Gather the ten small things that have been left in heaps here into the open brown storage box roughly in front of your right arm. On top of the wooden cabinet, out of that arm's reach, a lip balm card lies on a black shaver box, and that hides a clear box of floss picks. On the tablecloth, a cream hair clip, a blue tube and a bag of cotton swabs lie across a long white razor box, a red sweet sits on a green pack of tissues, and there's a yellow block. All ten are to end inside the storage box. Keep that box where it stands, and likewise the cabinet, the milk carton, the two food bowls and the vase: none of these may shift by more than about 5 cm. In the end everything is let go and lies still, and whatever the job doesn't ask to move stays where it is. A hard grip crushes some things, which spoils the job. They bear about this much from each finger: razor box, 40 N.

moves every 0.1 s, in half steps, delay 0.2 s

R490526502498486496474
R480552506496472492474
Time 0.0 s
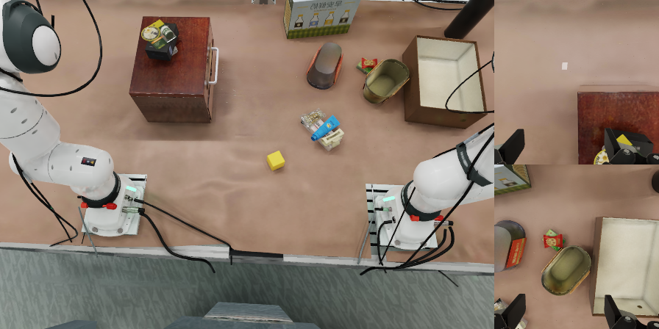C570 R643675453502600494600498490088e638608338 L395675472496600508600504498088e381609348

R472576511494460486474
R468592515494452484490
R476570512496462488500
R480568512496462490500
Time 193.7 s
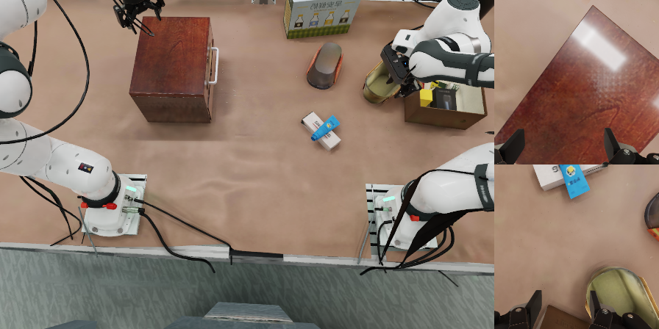C570 R621722396500600500468500595058e654603294 L416691435500600500580500561088e379602323

R429496461500486500500
R417498457500486500500
R433496465500488500500
R431500465502488500500
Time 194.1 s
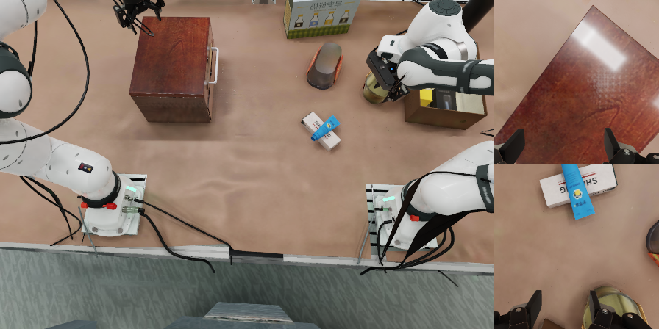C570 R610723392500600500461500592058e654603294 L416691435500600500580500561088e379602323

R429506465502486500500
R419510463500484500500
R433510471502488500500
R430518473502488500500
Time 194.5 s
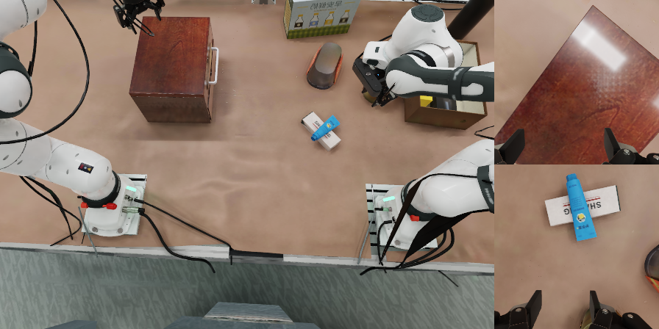C570 R599723387500600499455500589058e653603294 L416691435500600500580500561088e379602323

R426526477502488500500
R416534474500486498500
R434532481500488498500
R434542483500488498500
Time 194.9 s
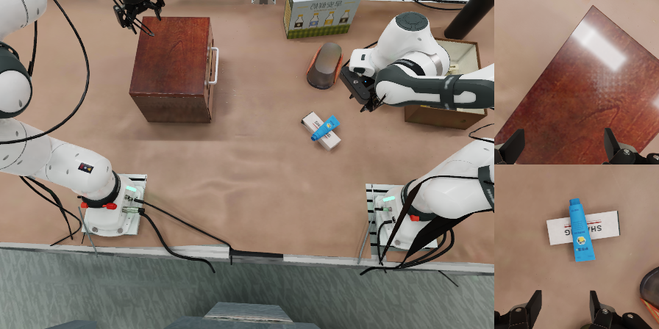C570 R589724382499600500449499586058e652603296 L416691435500600500580500561088e379602323

R432550485500486498500
R428554485500486498500
R438548487498488498500
R452552493498490498500
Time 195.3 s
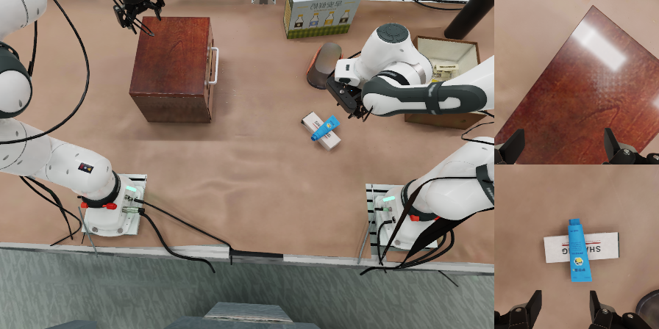C570 R580729379499600501443499582058e648602301 L416691435500600500580500561088e379602323

R464550501500490498500
R472550505500492498500
R476546502500492498500
R478540502500492498500
